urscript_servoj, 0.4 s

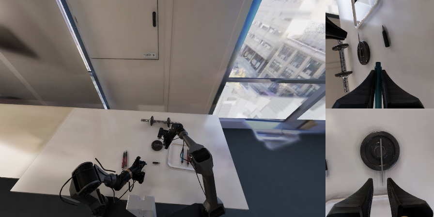R joints 25 125 -99 23 60 -66, 402 -36 76, 3 33 -94, 99 -15 -3, 23. L joints -50 93 -9 -15 -48 82, 235 104 69, 70 -45 -56, -54 19 -82, 9. Camera -100 -42 952, 71 4 -71, 6 -100 1
servoj([0.4386, 2.1887, -1.7326, 0.3981, 1.0460, -1.1531]) # right
rq_move(197) # right
servoj([-0.8695, 1.6153, -0.1500, -0.2629, -0.8314, 1.4270]) # left
rq_move(232) # left

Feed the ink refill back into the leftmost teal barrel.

servoj([0.4347, 2.2119, -1.7349, 0.3929, 1.0400, -1.1751]) # right
rq_move(199) # right
servoj([-0.9356, 1.6491, -0.1587, -0.3392, -0.8836, 1.4364]) # left
rq_move(255) # left
